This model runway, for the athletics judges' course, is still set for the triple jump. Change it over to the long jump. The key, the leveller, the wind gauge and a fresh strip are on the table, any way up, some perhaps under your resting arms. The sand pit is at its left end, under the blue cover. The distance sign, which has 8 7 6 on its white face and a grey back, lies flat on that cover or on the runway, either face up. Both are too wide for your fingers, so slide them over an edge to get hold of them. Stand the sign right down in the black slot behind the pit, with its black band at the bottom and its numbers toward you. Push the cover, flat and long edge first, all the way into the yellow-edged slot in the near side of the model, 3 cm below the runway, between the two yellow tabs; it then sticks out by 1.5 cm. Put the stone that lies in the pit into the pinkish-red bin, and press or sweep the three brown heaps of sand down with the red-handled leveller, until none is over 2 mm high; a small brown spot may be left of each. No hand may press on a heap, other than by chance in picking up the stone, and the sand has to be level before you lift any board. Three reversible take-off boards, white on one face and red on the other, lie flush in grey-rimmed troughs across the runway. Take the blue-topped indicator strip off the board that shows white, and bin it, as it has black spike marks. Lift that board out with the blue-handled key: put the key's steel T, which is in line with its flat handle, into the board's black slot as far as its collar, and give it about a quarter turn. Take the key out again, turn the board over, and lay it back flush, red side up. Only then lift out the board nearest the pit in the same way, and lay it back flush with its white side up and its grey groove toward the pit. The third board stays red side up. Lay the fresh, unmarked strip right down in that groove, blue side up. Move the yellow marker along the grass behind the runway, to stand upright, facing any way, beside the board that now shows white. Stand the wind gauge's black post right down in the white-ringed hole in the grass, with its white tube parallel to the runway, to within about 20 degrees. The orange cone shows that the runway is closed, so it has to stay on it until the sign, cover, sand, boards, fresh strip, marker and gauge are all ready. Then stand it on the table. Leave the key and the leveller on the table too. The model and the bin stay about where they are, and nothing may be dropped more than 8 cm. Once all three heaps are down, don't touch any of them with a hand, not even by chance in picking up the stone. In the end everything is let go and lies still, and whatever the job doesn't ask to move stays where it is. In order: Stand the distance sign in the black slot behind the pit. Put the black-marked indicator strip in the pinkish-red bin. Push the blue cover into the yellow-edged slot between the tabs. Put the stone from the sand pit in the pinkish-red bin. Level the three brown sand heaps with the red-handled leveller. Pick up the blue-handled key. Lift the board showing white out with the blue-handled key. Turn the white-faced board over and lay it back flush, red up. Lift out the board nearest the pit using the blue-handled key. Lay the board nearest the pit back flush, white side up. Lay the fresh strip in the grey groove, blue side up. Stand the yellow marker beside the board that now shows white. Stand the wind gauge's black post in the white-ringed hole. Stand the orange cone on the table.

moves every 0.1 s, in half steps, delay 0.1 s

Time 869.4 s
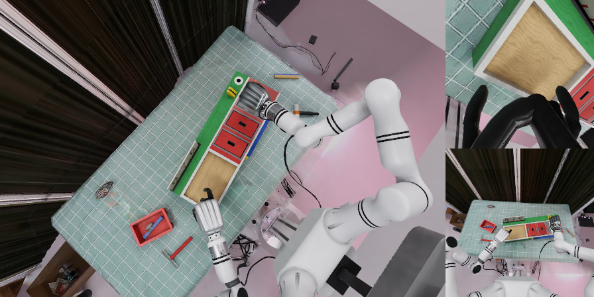C582 R530744336506599510413500550035e600660309 L487742239512593536481467592083e477667171

R500514497
R499516498
R501516502
R502516499
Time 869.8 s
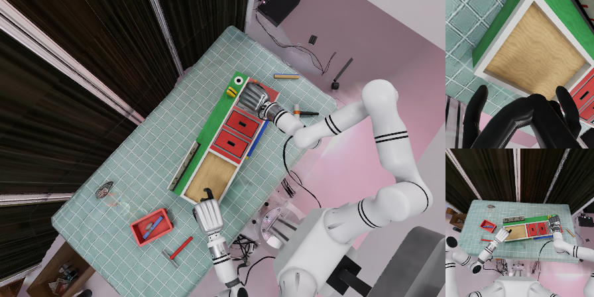C582 R530746336506599511413500550035e599662309 L487742239512593536481467592083e477667171

R502518496
R502512499
R502508499
R502504499
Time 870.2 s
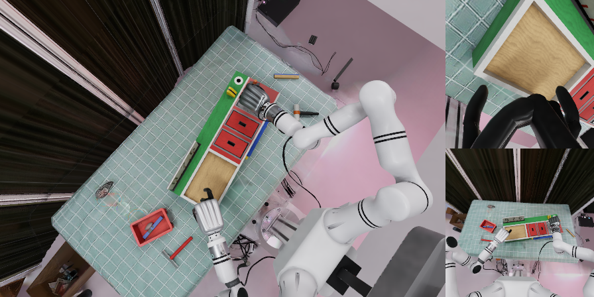C582 R530748336506599511413500550035e599663309 L487742239512593536481467592083e477667171

R502504499
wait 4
R499500498500494500490
R499498498500488500490
R501496502500478500490
R501498502500472500490
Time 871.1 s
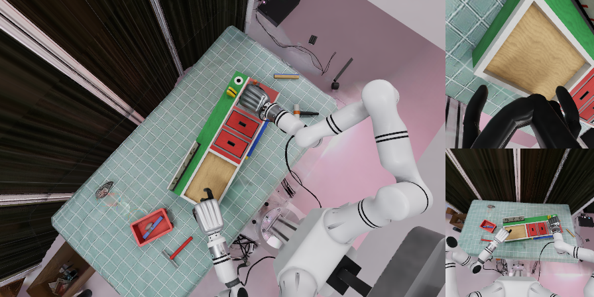C582 R530748335506599510409501543035e603662309 L487742239512593536481467592083e477667171

R501498502500470500490
R501498502500468500490
R500498503500468500490
R500496503502468499490
